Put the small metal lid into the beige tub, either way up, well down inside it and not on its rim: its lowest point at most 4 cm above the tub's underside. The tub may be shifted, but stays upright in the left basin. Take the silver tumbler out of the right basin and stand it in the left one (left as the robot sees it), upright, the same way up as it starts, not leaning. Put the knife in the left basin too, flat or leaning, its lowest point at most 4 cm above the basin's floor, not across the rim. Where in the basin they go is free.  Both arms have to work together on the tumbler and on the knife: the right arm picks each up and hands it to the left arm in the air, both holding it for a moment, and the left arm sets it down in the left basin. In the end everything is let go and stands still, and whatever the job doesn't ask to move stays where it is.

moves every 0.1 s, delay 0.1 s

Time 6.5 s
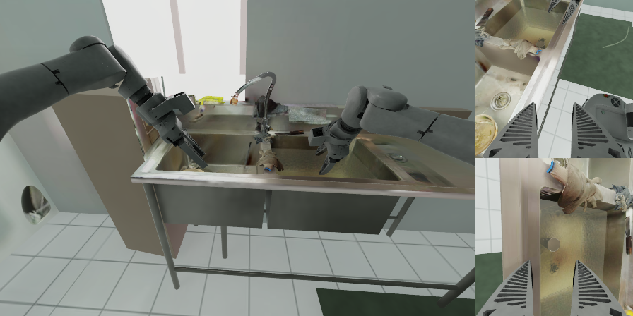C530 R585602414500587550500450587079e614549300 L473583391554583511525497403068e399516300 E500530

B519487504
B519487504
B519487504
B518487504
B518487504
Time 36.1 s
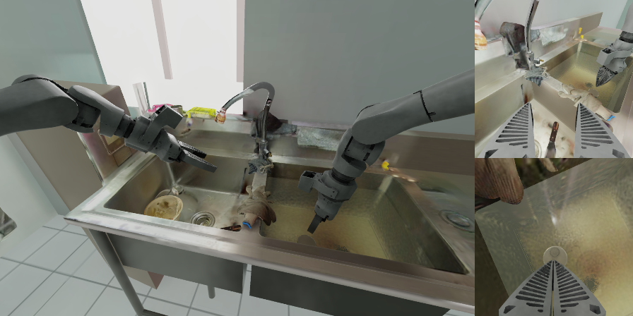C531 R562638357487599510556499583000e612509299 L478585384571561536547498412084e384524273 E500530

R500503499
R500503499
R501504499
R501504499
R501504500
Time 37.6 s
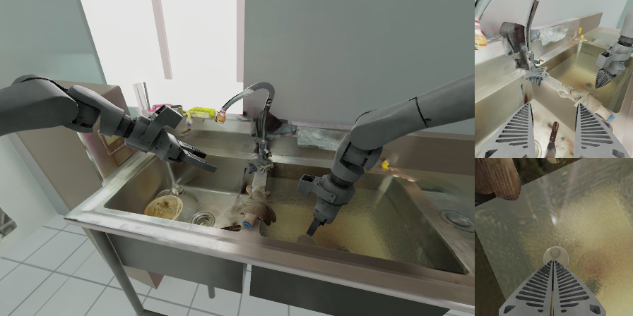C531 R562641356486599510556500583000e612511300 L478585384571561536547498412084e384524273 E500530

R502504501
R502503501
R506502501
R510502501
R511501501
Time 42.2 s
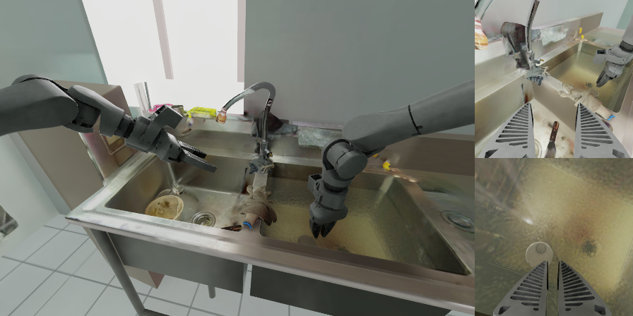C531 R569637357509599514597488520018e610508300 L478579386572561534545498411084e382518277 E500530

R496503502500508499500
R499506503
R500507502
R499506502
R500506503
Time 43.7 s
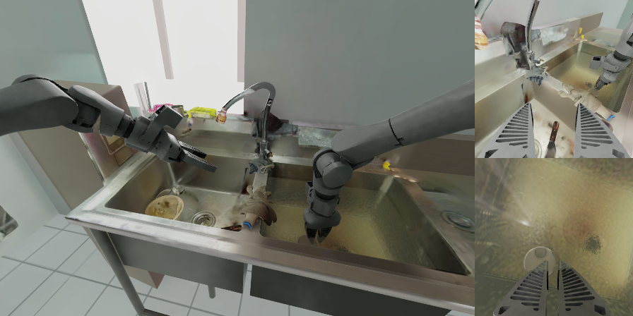C531 R568645358513598513599486508018e606512304 L478579386572561534545498411084e382518277 E500530

R501505502
R501505502
R501505502
R501505502
R501504502
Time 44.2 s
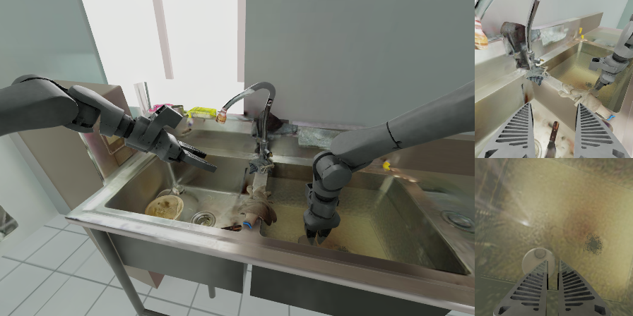C531 R568647359513598513599486508018e606513305 L478579386572561534545498411084e382518277 E500530

R501504501
R501504501
R501504501
R501504501
R501504501
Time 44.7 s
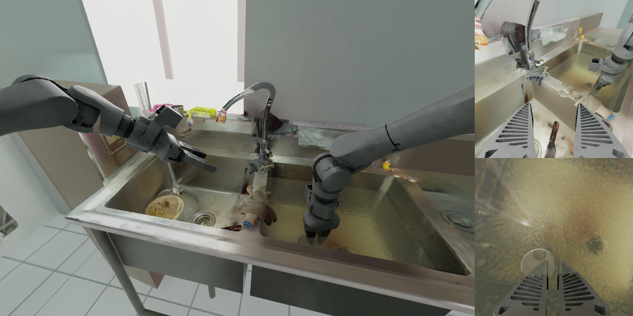C531 R568648359513598513599486508018e606514305 L478579386572561534545498411084e382518277 E500530

R501504501
R501504501
R501503501
R501503501
R501503501
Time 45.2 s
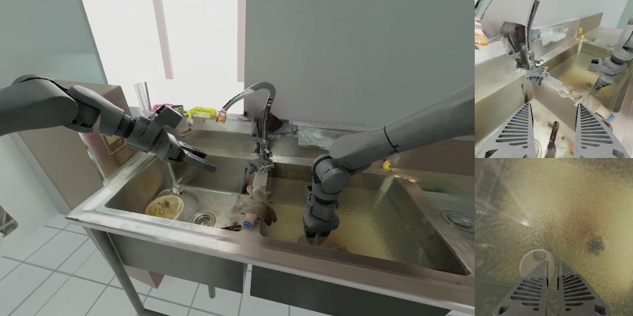C531 R568650359513598513599486508018e606515305 L478579386572561534545498411084e382518277 E500530

R501503501
R501504501
R501504501
R501503501
hold
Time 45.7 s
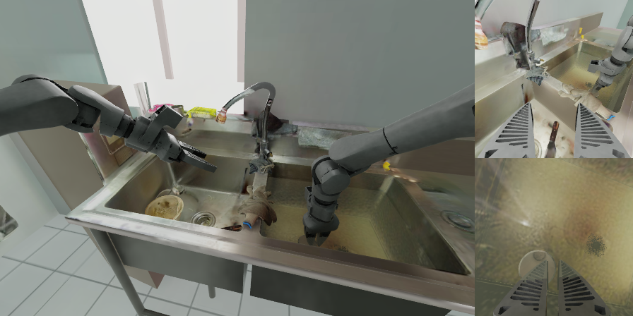C531 R568651359513598513599486508018e605516305 L478579386572561534545498411084e382518277 E500530

Re503504498
Re503504498
hold
hold
hold
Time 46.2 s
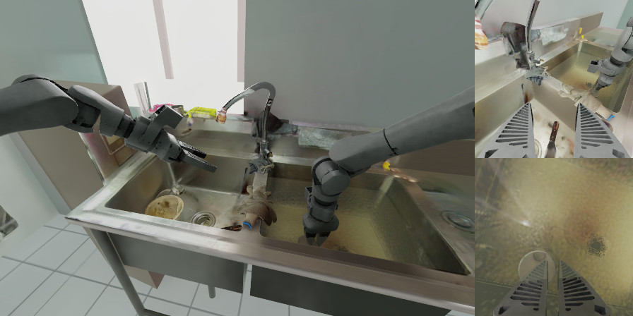C531 R568651359513598513599486508019e606517305 L478579386572561534545498411084e382518277 E500530

R501500500501500500481
R500500500501500500481
R499499500500500500492
R500499500500500500492
R500499500500500500492
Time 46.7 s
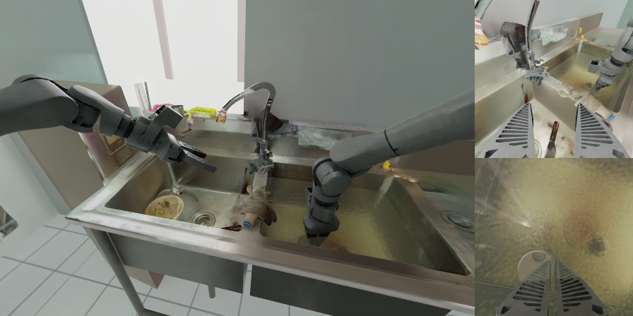C531 R569651359513598514599486508009e606516305 L478579386572561534545498411084e382518277 E500530

R499500501
R499500500
R500499500
hold
R498491499
R497482498
R495475498500500500493
R494471498500500500495
R494469499500500501495
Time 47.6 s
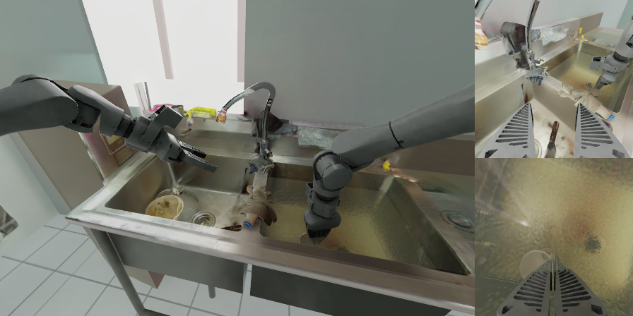C531 R568644358514598513599485508005e607513304 L478579386572561534545498411084e382518277 E500530

R494469499501500501495
R495463499
R495457499
R495448502504495503495e508464479
R495441503508491505495e516462467
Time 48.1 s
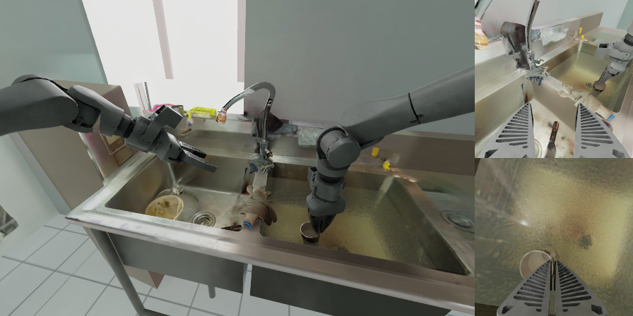C531 R566627356512598514599486509005e610503298 L478579386572561534545498411084e382518277 E500530

R496435506512488506495
R495435506513486508495
R494436504512486509495
R494436503512486509495
R495442503512487508495
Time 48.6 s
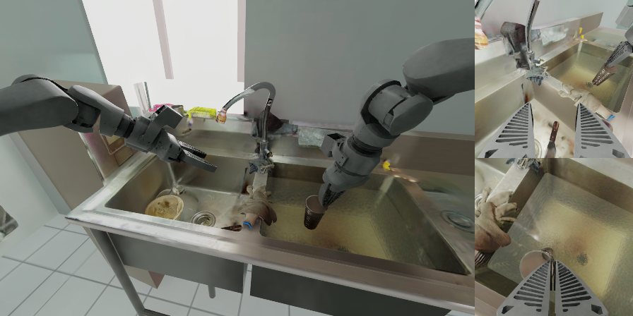C531 R565597357496594533595493530005e621494278 L478579386572561534545498411084e382518277 E500530

R495448502510489507495
R497470501506494505495
R498487502503498502495
R498497500
hold
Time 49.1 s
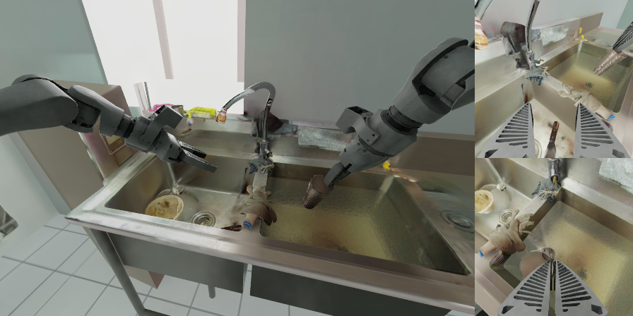C531 R564587357484589542590496543005e630504268 L478585384571561536547498412084e384524273 E500530

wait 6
R502498504e498497503
R505494514500500497495e493488510
R507487528501500493495e484478522
R499484538502499492495e474471532
R483484543502497492495e464470541
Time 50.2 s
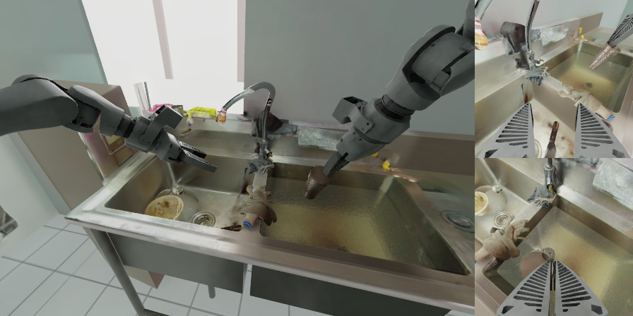C531 R565582366488589545589490544005e625499274 L478585384571561536547498412084e384524273 E500530

R460484548502494492495e453473550
R434490544501491494495e443481555
R412501534500488497495e436491554
R397511520498486500495e434502550
R391516506497486502495e436510543
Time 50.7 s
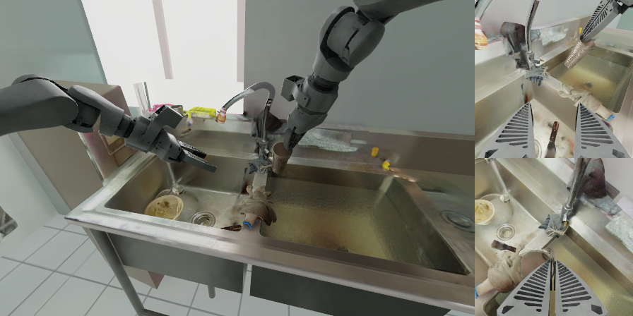C531 R535574387488587547580480556005e600489296 L478585384571561536547498412084e384524273 E500530

R399520494496488503495e443515534
R418520487495490504495e455515524
R449515488496494503495e472511514
R480508494e488506506
R495503498
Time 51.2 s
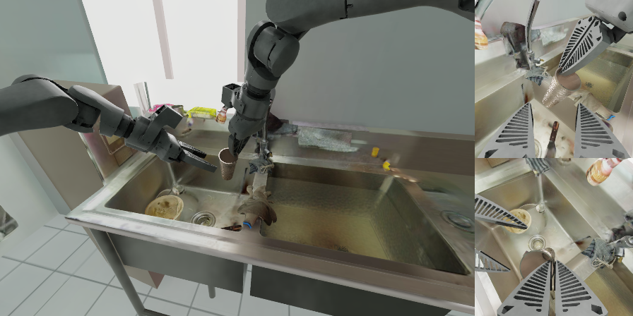C531 R497573386477588541572487568005e577487309 L478579386572561534545498411084e382518277 E500530

hold
hold
hold
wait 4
L501506504502500501500e500503501
L506521513508500504500e500511503
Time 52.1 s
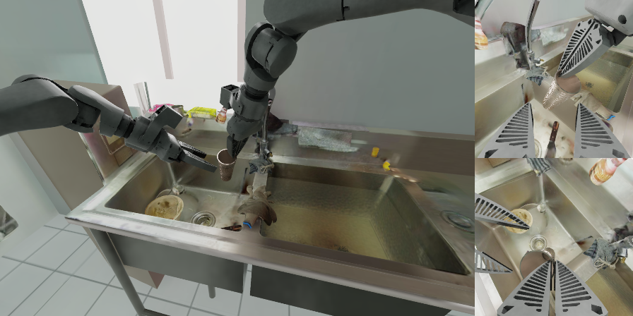C531 R496574386477589540572487569005e576488310 L478579386571561535545498411084e382519277 E500530

L516534520516500507500e501521505
L528538516520501506500e501528504
L536531507520502503500e501530502
L537519499517502500500e501527500
L528511494510502498500e501519500
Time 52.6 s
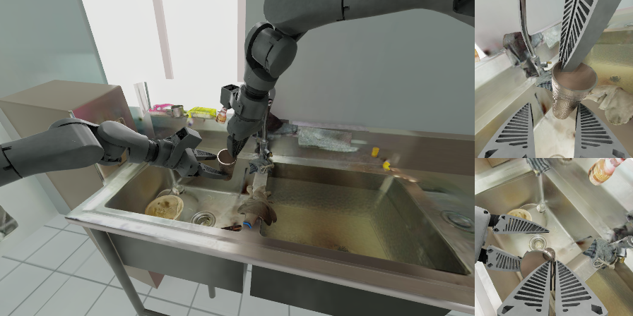C531 R496574386477589541572487568006e576488310 L486589395566554553545528415084e382527278 E500530

L514508494503501499500e500509500
L504503498
hold
hold
hold
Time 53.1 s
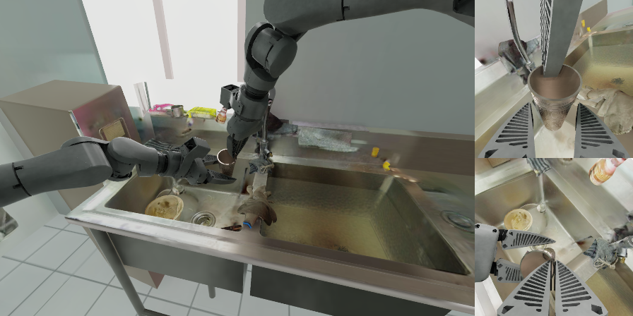C531 R496574386477589540572487568006e576488310 L493592394568548556544535417084e383532278 E500530

L500500500500500500460
L500500500500500500460
L500500500500500500465
L500500500500500500473
L500500500500500500473
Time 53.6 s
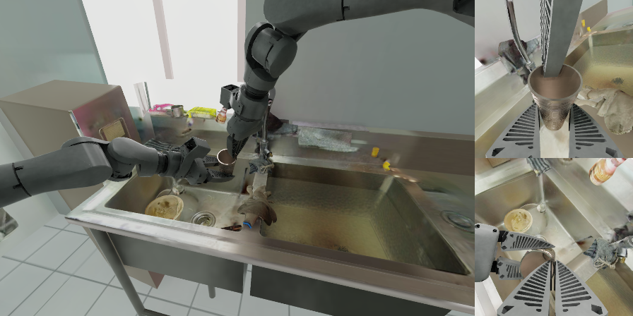C531 R496574386477589540572487568006e576488310 L493592394567548556544535417058e383532278 E500530

L500500500500500500473
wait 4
R500500500500500500521
R500500500500500500521
R500500500500500500516
hold
hold
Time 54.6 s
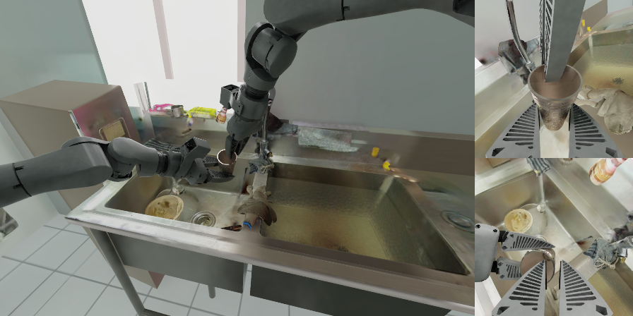C531 R496574386477589540572487568025e576488309 L493592394567548556544535417057e383532278 E500530

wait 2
R501498499
R501496498
R504486494
R507477491
R518469485501500499528
R528466478501500499528
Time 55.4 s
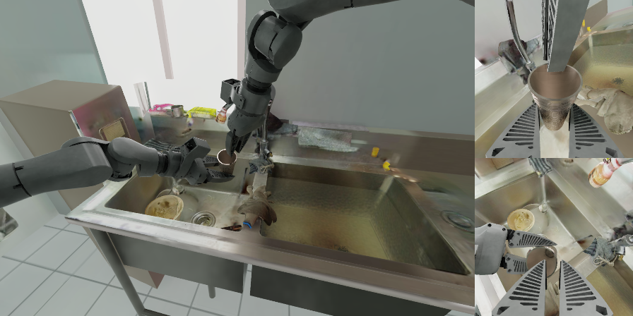C531 R497568382477589539571488569031e578485307 L493592394567548556544535417057e383532278 E500530

R528469481501501500532
R524475486501501500520
R515487493501501500510
R507495499
R504499502
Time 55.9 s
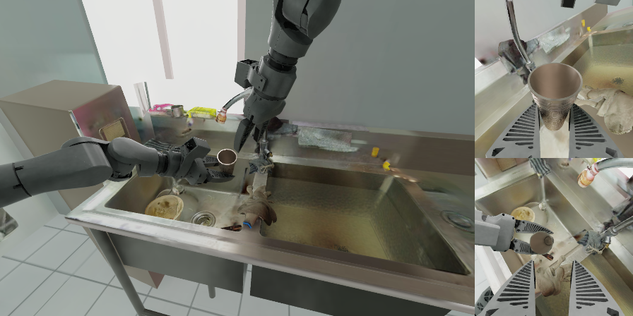C531 R506558374477589540571488569069e587478300 L493592394567548556544535417057e383532278 E500530

R503499502
R503499502
R503498503
R501499502
hold
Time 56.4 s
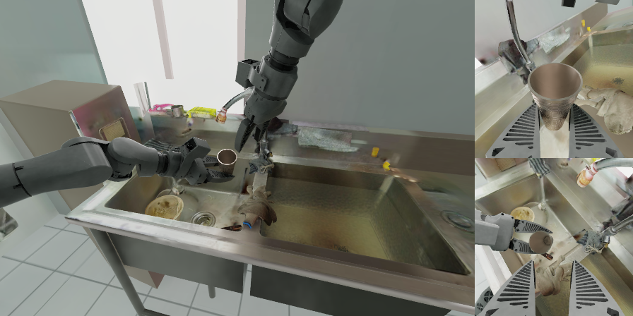C531 R507558374477589540572487568069e588478299 L493592394567548556544535417057e383532278 E500530

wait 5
L500501502e500501501
L499504510499498498490e503505506
L500509520497496495490e506510512
L501515529496494493490e510515519
L503520536495492492490e514519524
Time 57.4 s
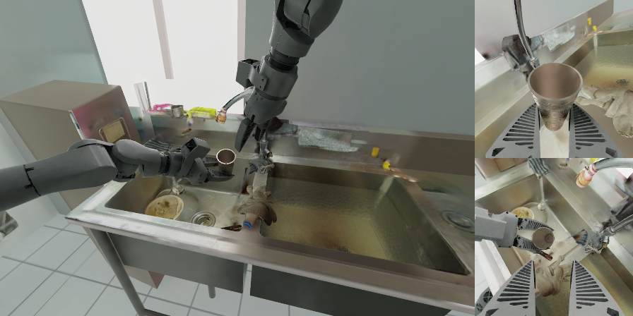C531 R507564373476589540570487570069e589484300 L492601398565547559550531419057e387541278 E500530

L505525540494491492490e519521528
L507532541493491492490e524523531
L510539541492490492490e529524532
L513545539491489493490e534524533
L516549535491490494490e538522532
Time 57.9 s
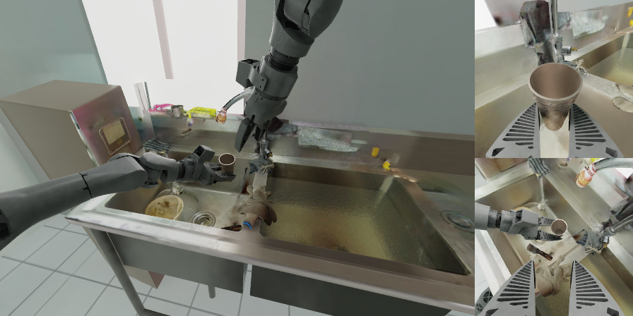C531 R507564373476589540570487570069e589484300 L492620419560547564567514427057e398552292 E500530

L518551530491490495490e541520530
L519551524491490497490e542518527
L520549518492491498490e543515523
L519546513493492499490e542512520
L517539510494493500490e540509516
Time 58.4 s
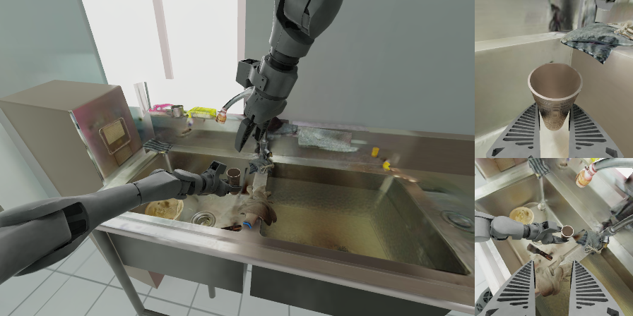C531 R507564373476589540570487570069e589484300 L498648431550555566579500439057e417561305 E500530

L516531508495494500490e536507513
L514524505496495500490e530505509
L511517503497497501490e522503506
L507508501e513501504
L503503500e505500501
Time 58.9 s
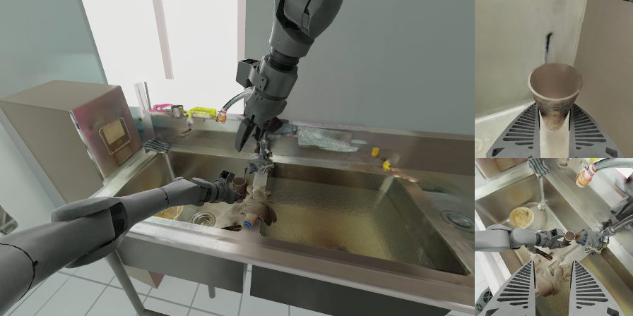C531 R507564373476589540570487570069e589484300 L503662434544561566584498446057e432565310 E500530

hold
hold
hold
hold
L502502500
L502504500
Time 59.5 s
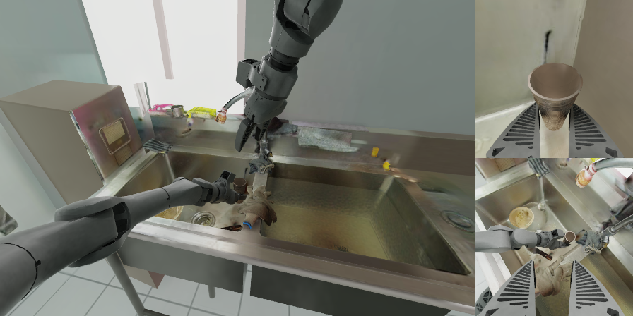C531 R507564373476589540570487570069e589484300 L503663434544561566585498447057e433565311 E500530

L502506500
L503509500
L503509499
L503507499
L502504499500500500528
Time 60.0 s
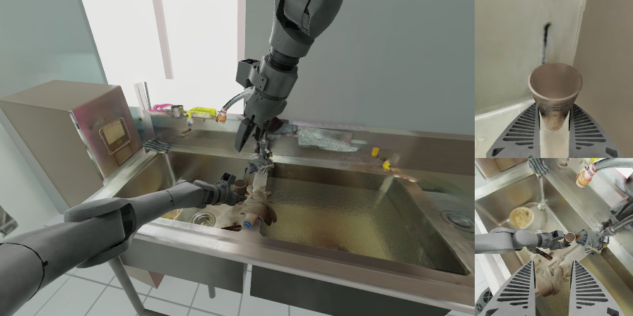C531 R507564373476589540570487570069e589484300 L504666435544561566585497447057e436566311 E500530

L501502499500500500528
L500501500500500500523
L500501500
hold
hold
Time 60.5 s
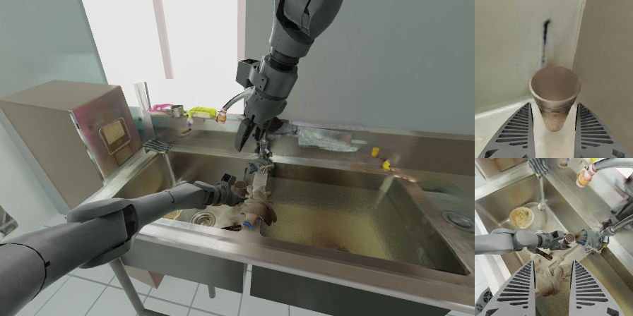C531 R507564373476589540570487570069e589484300 L504667435544561566585497447083e436566311 E500530

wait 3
L500499498
L499498497
L490491489
L484484480
L477480477
L473479478
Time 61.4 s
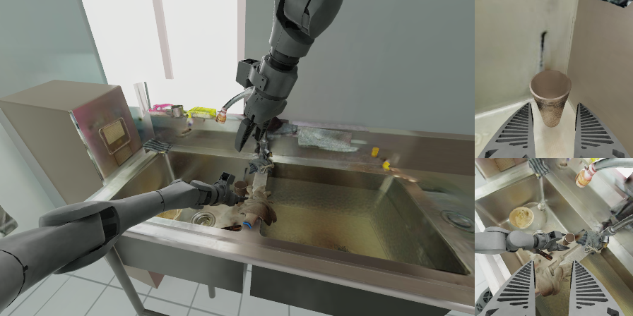C531 R507564373476589540570487570069e589484300 L502661430544560566584497446083e426565307 E500530

L461475483
L451472487
L444469490
L446467491
L447467491500498500496
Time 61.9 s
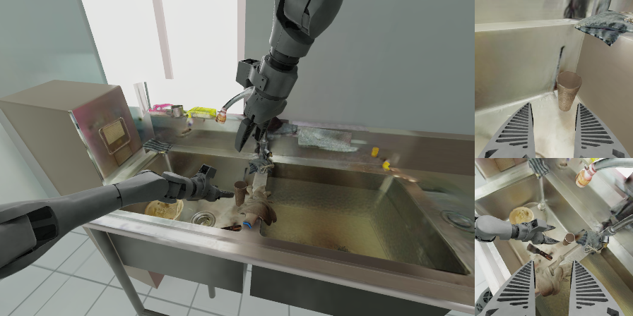C531 R507564373476589540570487570069e589484300 L483646422544561566584497446083e405557298 E500530

L448467491
L464478494
L479488497
L493496498
L497498499
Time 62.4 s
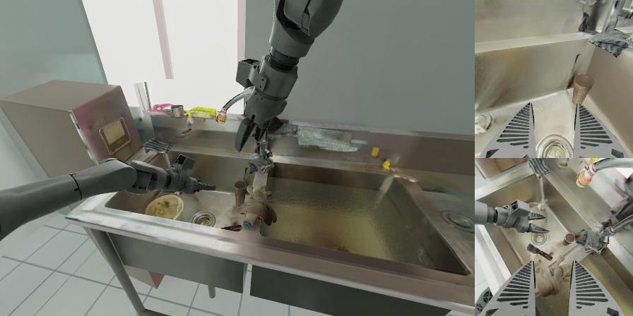C531 R507564373476589540570487570069e589484300 L466636419543560567585498447080e394549289 E500530

hold
hold
hold
hold
hold
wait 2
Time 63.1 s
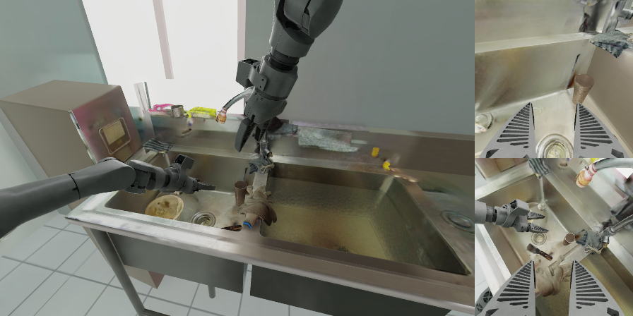C531 R507564373476589540570487570069e589484300 L465635419543561567585497448080e394549289 E500530

hold
B501502494
B502507488
B502511483
B502515481
B501517480
B501518480
B500518480
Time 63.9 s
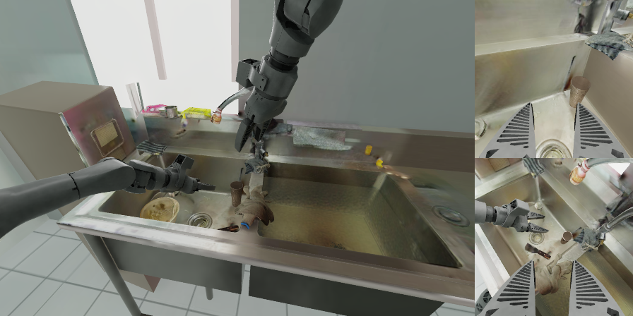C530 R508561374477589540571487569069e589481300 L467632420544561566584497447080e394546291 E500530

B500519480
B499519480
B499519480
B499519480
B499519481
